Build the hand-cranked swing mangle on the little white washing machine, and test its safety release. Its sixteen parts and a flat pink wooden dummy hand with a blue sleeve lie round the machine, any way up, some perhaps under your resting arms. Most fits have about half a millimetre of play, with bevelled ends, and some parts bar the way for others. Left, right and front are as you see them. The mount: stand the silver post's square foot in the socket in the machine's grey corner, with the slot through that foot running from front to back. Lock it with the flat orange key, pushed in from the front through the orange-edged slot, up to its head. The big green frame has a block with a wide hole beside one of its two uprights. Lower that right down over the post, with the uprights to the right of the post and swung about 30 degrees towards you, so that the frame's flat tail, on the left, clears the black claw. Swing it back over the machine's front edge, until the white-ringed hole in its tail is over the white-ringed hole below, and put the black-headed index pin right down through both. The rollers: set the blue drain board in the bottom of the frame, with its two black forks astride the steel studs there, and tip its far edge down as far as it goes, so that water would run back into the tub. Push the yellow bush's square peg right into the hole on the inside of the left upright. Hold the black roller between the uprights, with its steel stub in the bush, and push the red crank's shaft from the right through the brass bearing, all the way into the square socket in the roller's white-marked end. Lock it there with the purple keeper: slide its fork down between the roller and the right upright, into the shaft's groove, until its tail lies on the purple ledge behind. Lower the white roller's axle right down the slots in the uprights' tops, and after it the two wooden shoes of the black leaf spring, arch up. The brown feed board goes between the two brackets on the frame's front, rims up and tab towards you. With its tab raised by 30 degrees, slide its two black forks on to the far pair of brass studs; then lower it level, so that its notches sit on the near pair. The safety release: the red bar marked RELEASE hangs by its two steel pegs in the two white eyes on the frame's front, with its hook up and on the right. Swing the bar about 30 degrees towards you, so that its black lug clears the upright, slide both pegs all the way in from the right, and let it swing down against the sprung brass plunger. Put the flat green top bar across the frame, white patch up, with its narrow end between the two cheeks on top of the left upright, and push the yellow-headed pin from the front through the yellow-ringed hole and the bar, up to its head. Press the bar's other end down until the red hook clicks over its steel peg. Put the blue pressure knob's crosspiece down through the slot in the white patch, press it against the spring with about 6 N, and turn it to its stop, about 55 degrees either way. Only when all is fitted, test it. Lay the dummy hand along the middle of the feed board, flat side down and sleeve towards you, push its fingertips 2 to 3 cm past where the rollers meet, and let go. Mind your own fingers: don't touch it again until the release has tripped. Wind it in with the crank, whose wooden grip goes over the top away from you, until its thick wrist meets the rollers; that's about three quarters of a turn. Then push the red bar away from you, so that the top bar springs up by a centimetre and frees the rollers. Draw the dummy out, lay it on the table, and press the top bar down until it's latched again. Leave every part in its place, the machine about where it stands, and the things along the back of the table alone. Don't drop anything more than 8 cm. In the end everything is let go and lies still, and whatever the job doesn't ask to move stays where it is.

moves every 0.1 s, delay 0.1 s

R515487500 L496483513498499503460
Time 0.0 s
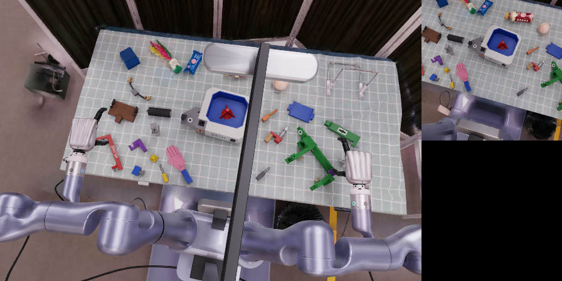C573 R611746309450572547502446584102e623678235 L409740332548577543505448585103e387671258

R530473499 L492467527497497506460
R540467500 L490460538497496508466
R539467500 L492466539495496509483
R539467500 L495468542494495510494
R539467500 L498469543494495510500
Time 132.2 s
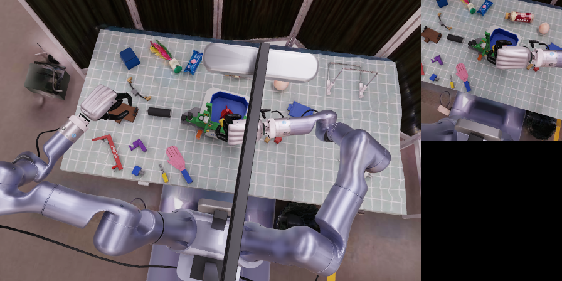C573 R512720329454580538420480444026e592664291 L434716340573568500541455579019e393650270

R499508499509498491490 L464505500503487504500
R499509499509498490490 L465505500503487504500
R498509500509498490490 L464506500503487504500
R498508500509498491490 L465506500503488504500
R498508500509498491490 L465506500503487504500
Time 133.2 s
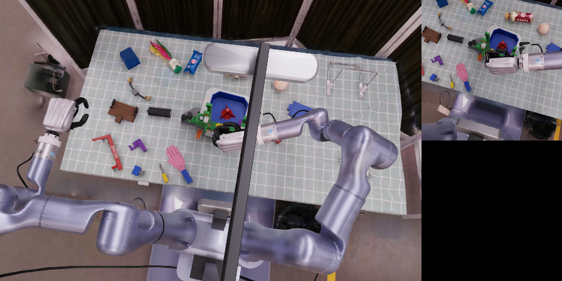C573 R509728328475575562425526439026e588651290 L398722339553576537511450586019e389655260

R499512500511498489490 L480503500502493502500
R498514500514498487490 L494501500
R497515499514498486490
R496514499513497486490
R496514499514497486490
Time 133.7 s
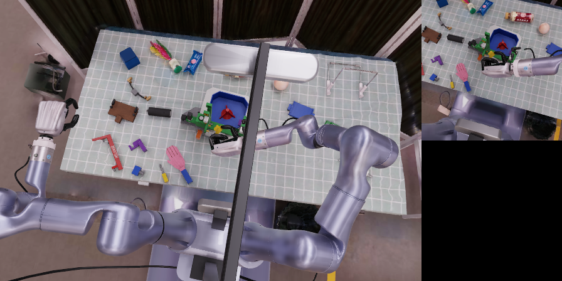C573 R508735328487563577436554445026e584646289 L391724339548577543505448585019e389657259

R497515500514497487490
R497516499513498487490
R497517499513498486490
R496517498513497486490
R496517498514497487490
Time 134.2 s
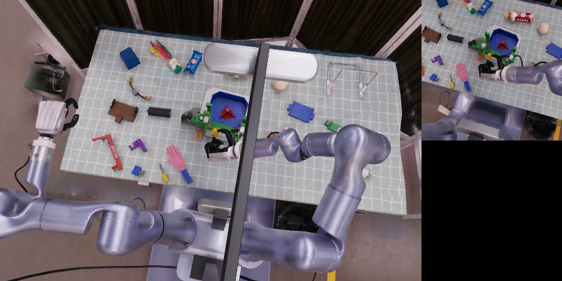C573 R506744328495541591458582461026e580647291 L391723339548576543505448585019e389657258

R496518498514498487490
R498519497513498487490
R497518497512497488490
R497515498510498490490
R497512498508498492490
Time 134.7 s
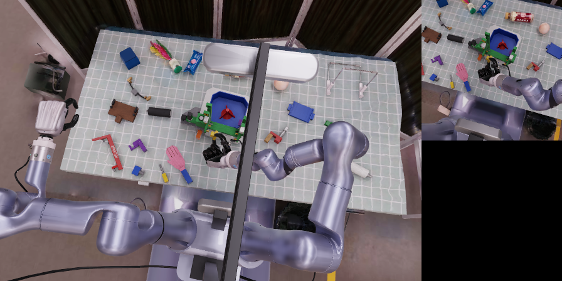C573 R505751328498521598476595479026e578658296 L391723339548576543505448585019e389657258

R497507498505498495490
R498506499503499497490
R500506502504500497490
R500507502504499496490
R500507502504499496490
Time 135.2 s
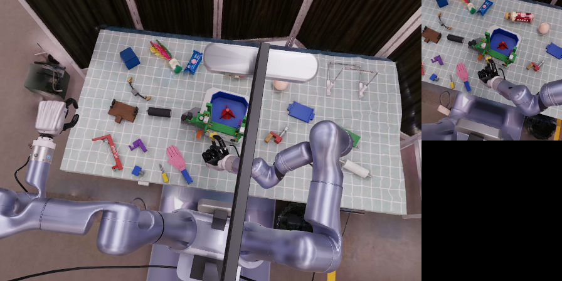C573 R504755328497513599485598487026e573665299 L391723339548576543505448585019e389657258

R499507502504499496490
R500506502503499497490
R500503501
hold
hold
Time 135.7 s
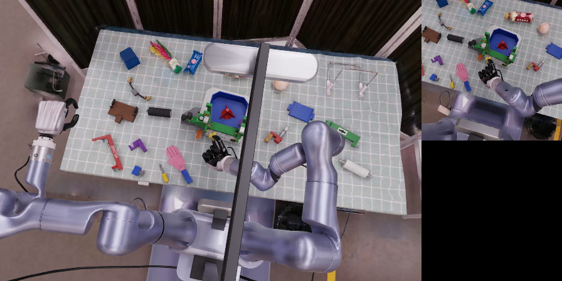C573 R503757328496508600489599491026e570667300 L391723339548576543505448585019e389657258

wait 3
R502503512
R504506522
R505503518
R504502515
R503502515
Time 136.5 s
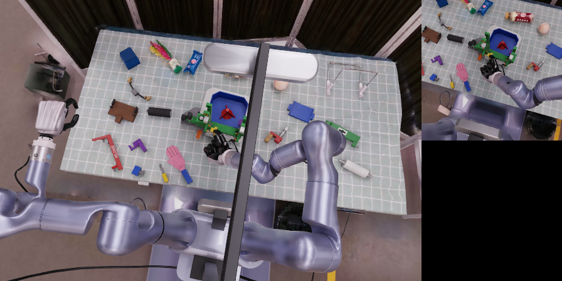C573 R504759334496508600489599492026e570666300 L391723339548576543505448585019e389657258

R504501516
R503500512
R503500510
R502499509
R502499508
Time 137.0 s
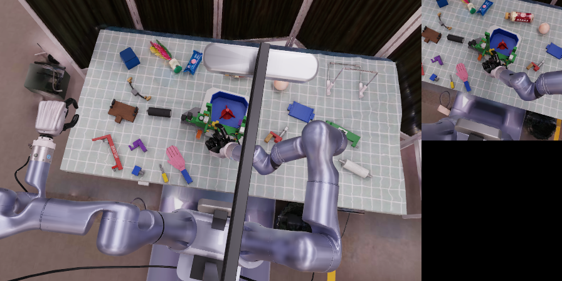C573 R506760341496508600489599492026e570665299 L391723339548576543505448585019e389657258

R501499505
R498499504
R495499503
R494499503
R496500501
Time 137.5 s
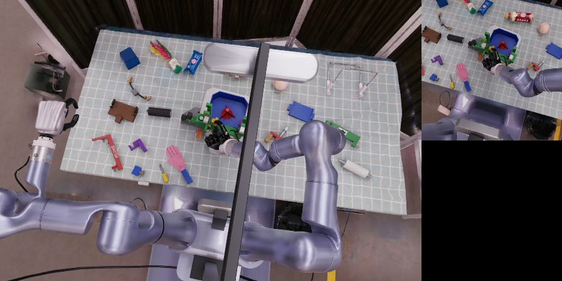C573 R505759344496508600489599492026e568664300 L391723339548576543505448585019e389657258

hold
hold
hold
R498501500
R497501500
R496500500
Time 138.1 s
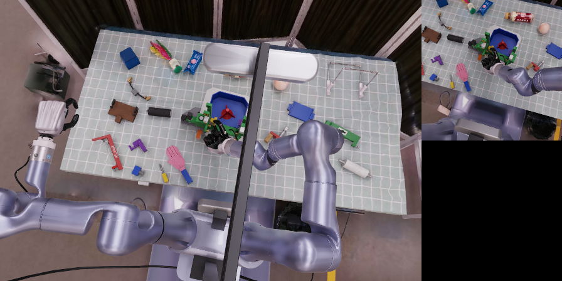C573 R504759344496508600489599492026e567663300 L391723339548576543505448585019e389657258

R497500501
R497500501
R497500501
R496500501
R500500500
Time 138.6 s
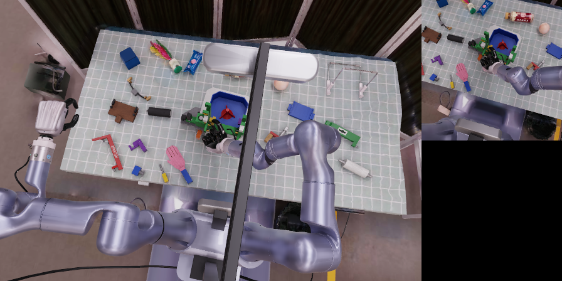C573 R503759344496508600490599492026e565663300 L391723339548576543505448585019e389657258

hold
R500499499
R500498499
hold
hold
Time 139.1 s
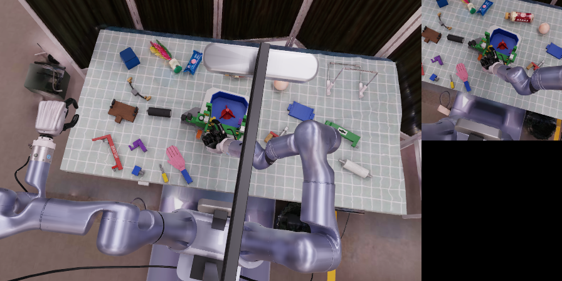C573 R503759344496508600489599492026e565663300 L391723339548576543505448585019e389657258

hold
hold
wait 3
R503500500
R506500499
R507500499
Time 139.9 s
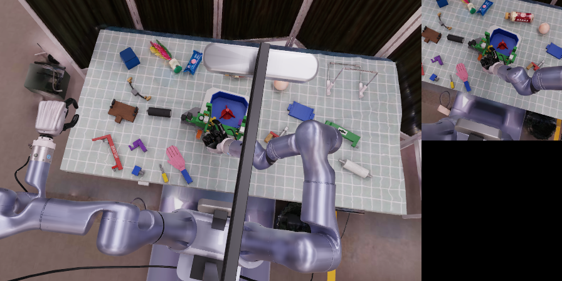C573 R503759344496508600489599492026e566663300 L391723339548576543505448585019e389657258

R504501498
hold
hold
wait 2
R497502500
R495503500500500499490
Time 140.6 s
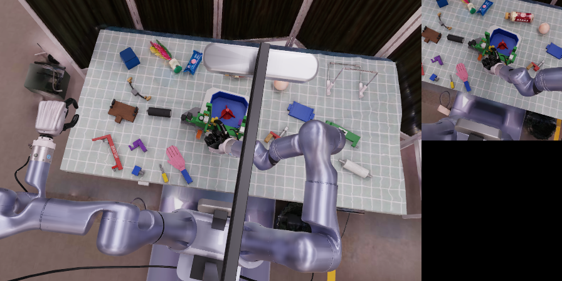C573 R505759344496508600489599492026e567663299 L391723339548576543505448585019e389657258

R495502500
R496501500
R497501501
R497501501
R496501501
